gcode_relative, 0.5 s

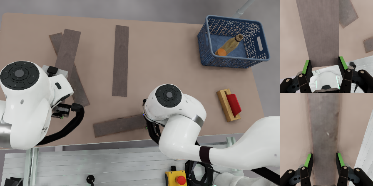R 307 -7 13, 1 -7 -100, -99 -16 0, 56. L 317 355 104, 0 0 -100, -16 -99 0, 64. Camera 146 208 857, 31 -21 -93, -5 -98 20

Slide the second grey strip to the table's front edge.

T1 G91 G1 X-43.6 Y27.6 Z-0.8 A-0.8 B-0.3 C-6.4 S16.7
T2 G91 G1 X0.0 Y0.0 Z0.0 A0.0 B0.0 C0.0 S24.5
